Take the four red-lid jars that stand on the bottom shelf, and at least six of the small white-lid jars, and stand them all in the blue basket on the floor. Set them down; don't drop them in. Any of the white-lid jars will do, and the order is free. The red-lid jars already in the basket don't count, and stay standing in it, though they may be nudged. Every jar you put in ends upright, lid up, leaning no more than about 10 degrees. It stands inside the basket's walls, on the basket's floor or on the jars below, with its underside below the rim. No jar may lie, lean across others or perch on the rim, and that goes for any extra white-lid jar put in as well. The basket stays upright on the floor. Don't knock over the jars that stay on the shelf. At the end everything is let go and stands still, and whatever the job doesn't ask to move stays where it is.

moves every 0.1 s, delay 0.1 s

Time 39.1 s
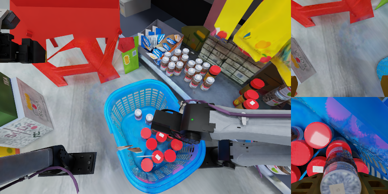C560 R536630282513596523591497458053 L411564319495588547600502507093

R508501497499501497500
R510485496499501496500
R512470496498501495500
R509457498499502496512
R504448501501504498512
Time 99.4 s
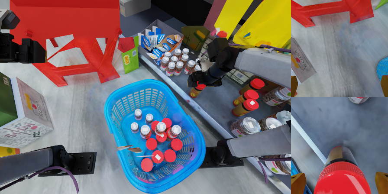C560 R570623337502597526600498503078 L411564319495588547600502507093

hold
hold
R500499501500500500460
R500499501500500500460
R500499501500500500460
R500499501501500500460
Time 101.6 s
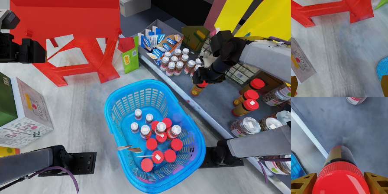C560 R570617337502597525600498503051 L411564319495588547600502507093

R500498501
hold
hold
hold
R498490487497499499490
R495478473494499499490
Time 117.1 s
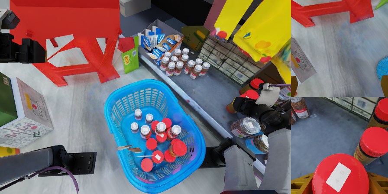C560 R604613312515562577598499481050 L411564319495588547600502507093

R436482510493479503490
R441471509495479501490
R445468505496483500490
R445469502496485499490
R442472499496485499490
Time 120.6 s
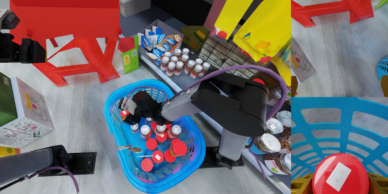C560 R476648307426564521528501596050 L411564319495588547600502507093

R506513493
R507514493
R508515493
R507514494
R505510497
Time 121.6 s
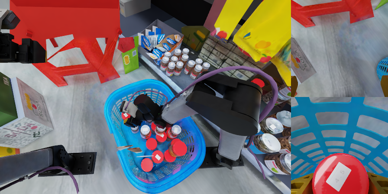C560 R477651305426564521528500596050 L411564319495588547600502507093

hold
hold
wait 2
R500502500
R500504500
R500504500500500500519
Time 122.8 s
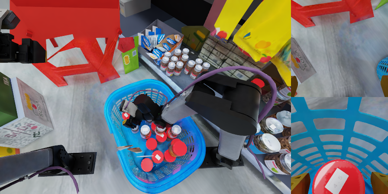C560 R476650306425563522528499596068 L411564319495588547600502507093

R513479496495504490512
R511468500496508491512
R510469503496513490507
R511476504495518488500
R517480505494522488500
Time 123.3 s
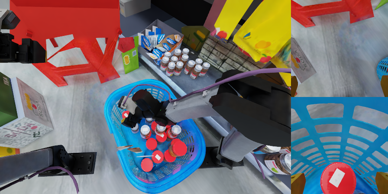C560 R477638306430566528536499593080 L411564319495588547600502507093

R522481506494525488500
R533474509496530492500
R540465512498533495500
R555458512501537499500
R568459512503540500500
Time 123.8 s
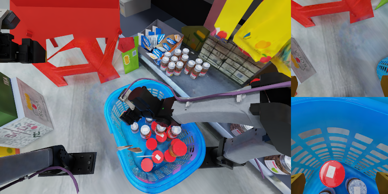C560 R483624309442567547563500578080 L411564319495588547600502507093

R581468508504543498500
R588477505503544496500
R590484503504544495500
R592487502504544495500
R590492502504543494500
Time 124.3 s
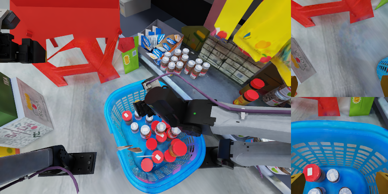C560 R507608312465558574591504540080 L411564319495588547600502507093

R588494501504542494500
R589498501505542492500
R591499500506542492500
R592500499506542491500
R592499499506542492500
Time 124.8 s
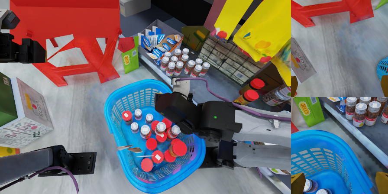C560 R531604314501553585600507495080 L411564319495588547600502507093

R591499500506543491500
R590497500506543490500
R586497499506542488500
R582496498505540487500
R579493499504539487500
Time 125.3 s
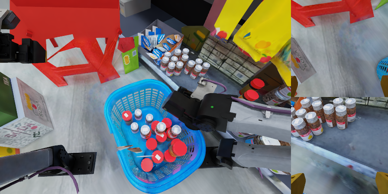C560 R559608316544549575583509445080 L411564319495588547600502507093

R577492498504538487500
R575492498502537486500
R573494496500537485500
R571495497498536485500
R569496498497535485500
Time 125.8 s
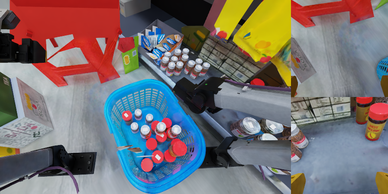C560 R585612320578544544544511411080 L411564319495588547600502507093

R570499500495531485500
R571502503494527486500
R559501503493517488500
R547498503492507490500
R532496496490501492500
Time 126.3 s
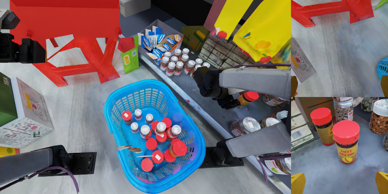C560 R610616322591539512508511401080 L411564319495588547600502507093

R526497485488500492500
R518493484488501493500
R512491485489501493500
R508491487490500493500
R507491486490501494500
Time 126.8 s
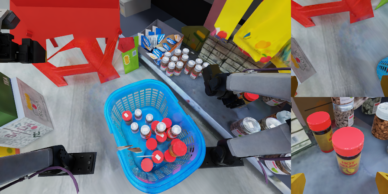C560 R615618323592538512509510401080 L411564319495588547600502507093

R507491485490501494500
R507491484489501494500
R507492484489501494500
R505495485490501496500
R503498487490501497500
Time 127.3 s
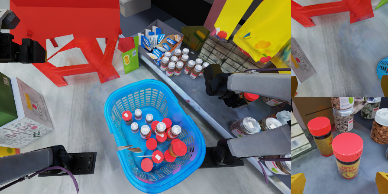C560 R616615322593534511509508401080 L411564319495588547600502507093

R502501489492500499500
R501502492494500499500
R500502495496500500500
R500501498
hold
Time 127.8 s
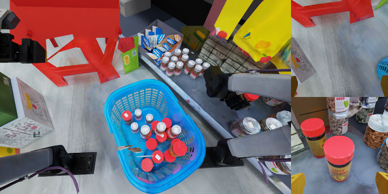C560 R617615319594533508509500400080 L411564319495588547600502507093

hold
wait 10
R506502508502498500500
R513503515503497500500
R519505514503497500500
R520504513504497501500
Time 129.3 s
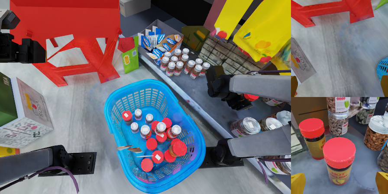C560 R621617319594533508509498400080 L411564319495588547600502507093

R518504512504497501500
R517503512505497501500
R516504511505497501500
R517505510505497501500
R515507507504498501500
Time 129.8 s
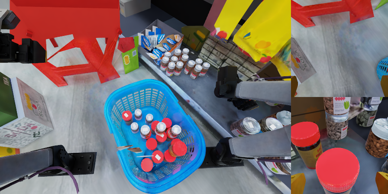C560 R629619320594533507508497400080 L411564319495588547600502507093

R513508504503499501500
R507507505502498501500
R502507505502497502500
R499506506502497502500
R499506505502498502500
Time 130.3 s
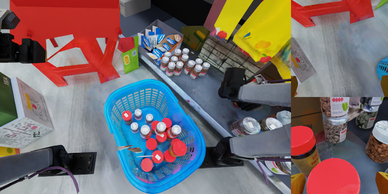C560 R632620320594533506508497400080 L411564319495588547600502507093

R499505505503498501500
R499505504503498501500
R499505503
R499504503
R500502503
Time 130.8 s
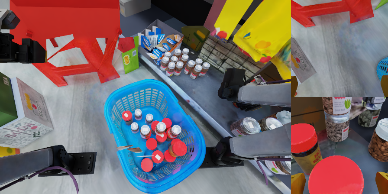C560 R632621320594533509509499400080 L411564319495588547600502507093

R500501501
hold
hold
hold
R500500499499500500460
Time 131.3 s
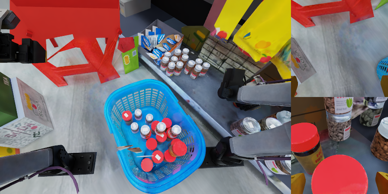C560 R632621321594534509510500400080 L411564319495588547600502507093

R500499499499500500460
R500499499499500500460
R500499499499501500460
R499500497498501500460
R499502494496501501460
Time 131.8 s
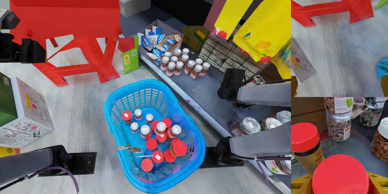C560 R632621321594534509510500400051 L411564319495588547600502507093

R496491496498501500490
R492479500500500500490
R492479500
R495481502
R498482505504501498490
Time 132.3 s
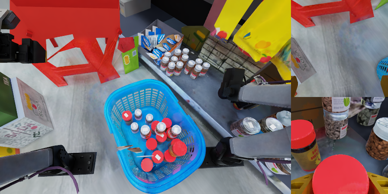C560 R631621318593536507510494401051 L411564319495588547600502507093

R499482507506502498490
R500481508507502497490
R500481508507501497490
R500483507507501497490
R501486504505501497490
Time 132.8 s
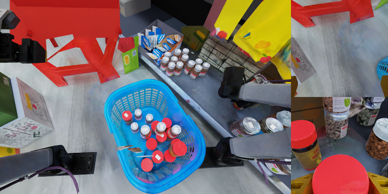C560 R630619320593536508510497401051 L411564319495588547600502507093

R501491502503502497490
R501496499
R501498499
hold
hold
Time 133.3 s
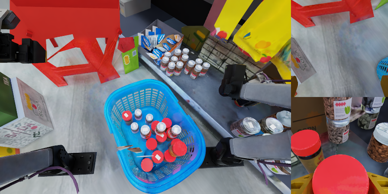C560 R631616320594534508509500400051 L411564319495588547600502507093

hold
hold
hold
R484501492497498501490
R469501484494497501490
R448491482494486500490
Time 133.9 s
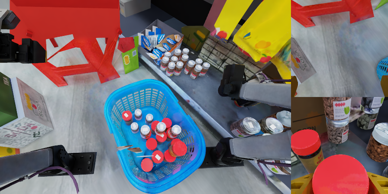C560 R626617320593534510511498401051 L411564319495588547600502507093

R438481481495478499490
R434472480496472499490
R437475477494471497490
R439478477492469496490
R439476482492468495490
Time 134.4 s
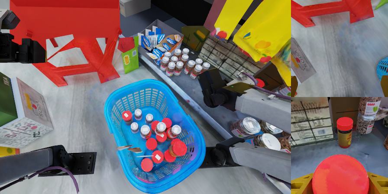C560 R595606319580535549552501415051 L411564319495588547600502507093

R438470488495467496490
R437468491497467495490
R435470492497466495490
R433471493498465495490
R432473493498465495490
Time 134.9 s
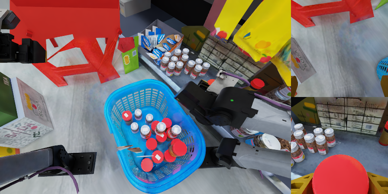C560 R563593317544534583588503452051 L411564319495588547600502507093

R430474495499465496490
R425480495500464498490
R420484495500462501490
R417490493501460502490
R415495492501458504490
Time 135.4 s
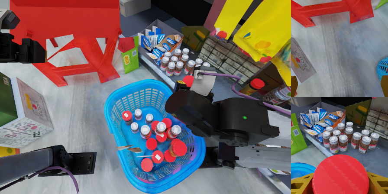C560 R535584314505533594600501495051 L411564319495588547600502507093

R413504490502456504490
R411510487502454504490
R406516485503452504490
R403520482504450505490
R405523480504449506490
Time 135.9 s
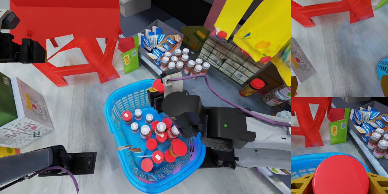C560 R507591311462534586591499541051 L411564319495588547600502507093

R408521479505450508490
R417521483505455510490
R425521486505460511490
R445522490504469511490
R460520493504477511490
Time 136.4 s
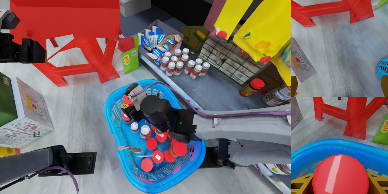C560 R481612307432540561566497575051 L411564319495588547600502507093

R474513494504484512490
R482510495504489512490
R489512494502491509490
R493513493501491507490
R493504493502491507490
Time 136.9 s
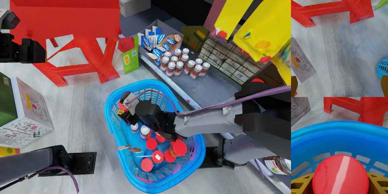C560 R477624307429541557562497579051 L411564319495588547600502507093

R493496493502492508490
R494496493501492507490
R495496493501492506490
R495496493501492506490
R495496493501492506490
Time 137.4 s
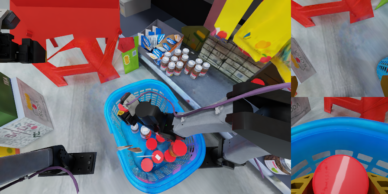C560 R477624308428539557561498579051 L411564319495588547600502507093

R495496493501492506490
R494496494501493505490
R494495494500494504490
R495495495500496503490
R497496497
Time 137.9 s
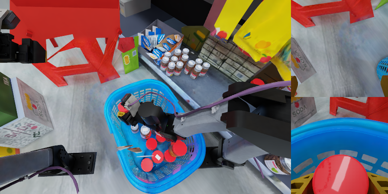C560 R476624306423536552556500583051 L411564319495588547600502507093

R499496500
R499496501
R499496502
R499496502
R500497502
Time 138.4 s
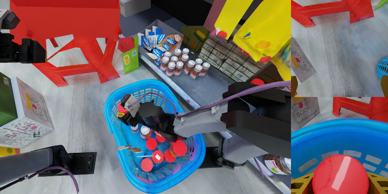C560 R475624305422536551555500584051 L411564319495588547600502507093

R500497502
R500498502
R500498501
R500498501
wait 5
R499500501
R499502501
R499502501500501501519
R500503501500501500519
R502508500499501498517
R504517498497500494500
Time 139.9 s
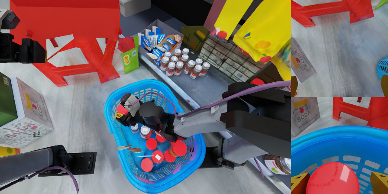C560 R474621306421531552555501583068 L411564319495588547600502507093

R508509498496501491500
R510497498495502489500
R519482503496508490512
R526468509497514494512
R549476513498525495507
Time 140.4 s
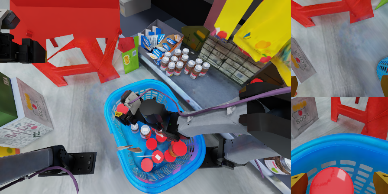C560 R477611307423530557560500580079 L411564319495588547600502507093

R569492515497533494500
R586509514495539491500
R595521511494541489500
R598524509494541488500
R600523508495541488500
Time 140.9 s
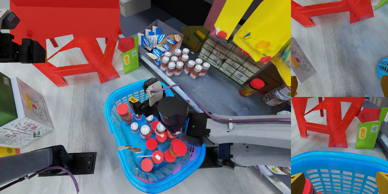C560 R503600314452525584587505548080 L411564319495588547600502507093

R600523507495541489500
R600523507495541489500
R598524507495540488500
R600523507496540488500
R597523506496539488500
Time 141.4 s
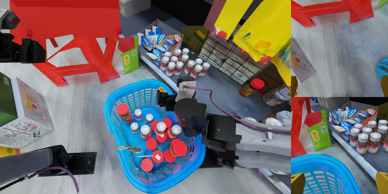C560 R534598320495525597599510503080 L411564319495588547600502507093

R595521505496538489500
R590521505497537490500
R587521505497536491500
R585523504498536492500
R583522505499536493500
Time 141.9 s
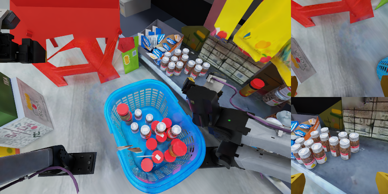C560 R568600327542522588588512455080 L411564319495588547600502507093

R582523506500536494500
R582522506500535494500
R582524505498535493500
R581524504497534493500
R577523505495531493500
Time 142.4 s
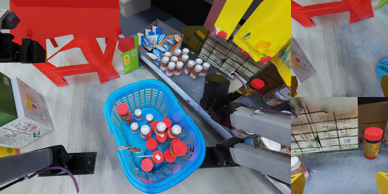C560 R603608331582517555554511417080 L411564319495588547600502507093

R573522507494527494500
R559514511495518496500
R547511513495509497500
R533513509493503499500
R526517506490501500500
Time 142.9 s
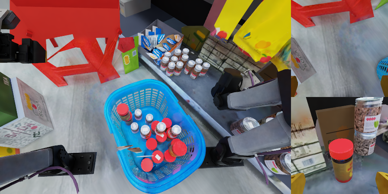C560 R629614333595513528527508404080 L411564319495588547600502507093

R514517504490499501500
R506515504490498502500
R500514503490497502500
R499514502490497502500
R500515501490498502500
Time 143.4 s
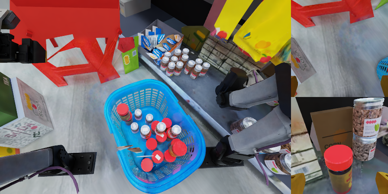C560 R633614334595513527526508404080 L411564319495588547600502507093

R500515501490498502500
R500515500490498502500
R500514499491499502500
R500512497492499502500
R499509498494500501500
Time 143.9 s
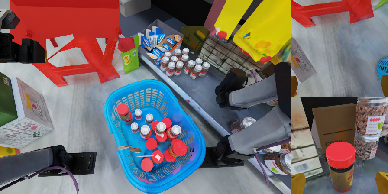C560 R633616334595515529528503404080 L411564319495588547600502507093

R500506498496500501500
R500503498
hold
hold
R500498500
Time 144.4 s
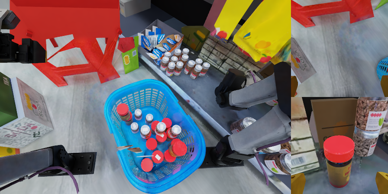C560 R633618334594518528529499404080 L411564319495588547600502507093

R500498500
R500498500
R500498500
R500498500
R500498500
R500498500
R500498500
R500498500
R500498500
R500498500
R509498506502499499500
R519499512502497499500
R526501515502497499500
R527505516500497500500
R523506515499496500500
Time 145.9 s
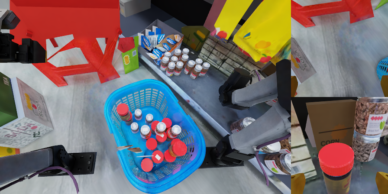C560 R640619335595517527527501404080 L411564319495588547600502507093

R521506514499497500500
R517507510
R515507508499498499500
R508505506
R504503506
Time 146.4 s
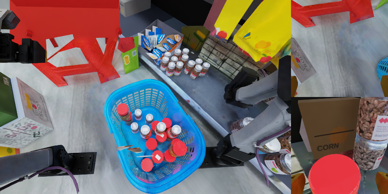C560 R648621337595518526526500403080 L411564319495588547600502507093

R501501506
R500501505
R500502505
R500502504
R500502503
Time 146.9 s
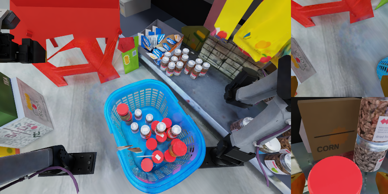C560 R648621338595517527527500404080 L411564319495588547600502507093

R500500502
hold
hold
hold
hold
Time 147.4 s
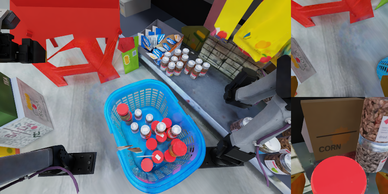C560 R648621339595517528528500404080 L411564319495588547600502507093

hold
R500501500500500501460
R500501500500500501460
R500501500500500501460
R500501499500501501460
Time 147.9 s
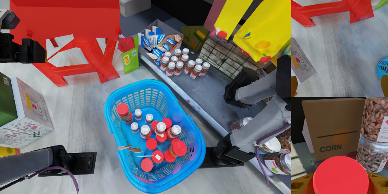C560 R648621339594517528529500404051 L411564319495588547600502507093

R500503498499501501460
R500505498497501501460
R500493499499501501490
R500481499500501500490
R500482499
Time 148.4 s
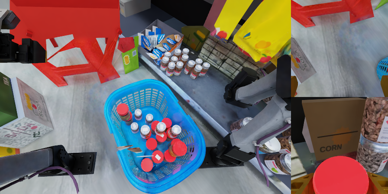C560 R648621339594518528529499404051 L411564319495588547600502507093

R500482498
R500483500503500499490
R500482500504500499490
R501483500505501498490
R501483500505501498490
